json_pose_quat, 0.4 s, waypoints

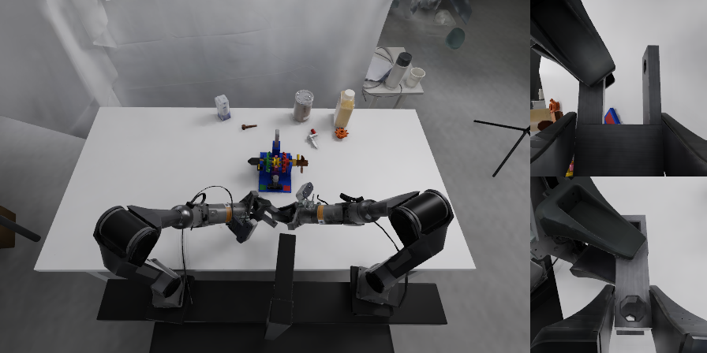R 196 -20 104, 20 88 -43, 73 -43 -53, 24. L 209 26 97, 29 -80 -52, -36 41 -84, 54. Camera -173 38 927, 52 -2 -85, -1 -100 2
{"right": {"position": [0.196, -0.020, 0.104], "rotation": [0.446, -0.792, -0.297, -0.293], "gripper": 0.024}, "left": {"position": [0.209, 0.026, 0.097], "rotation": [0.038, -0.236, 0.839, -0.488], "gripper": 0.054}}

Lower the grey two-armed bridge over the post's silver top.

{"right": {"position": [0.196, -0.021, 0.105], "gripper": 0.000}, "left": {"position": [0.208, 0.027, 0.098], "rotation": [0.039, -0.236, 0.839, -0.488], "gripper": 0.069}}
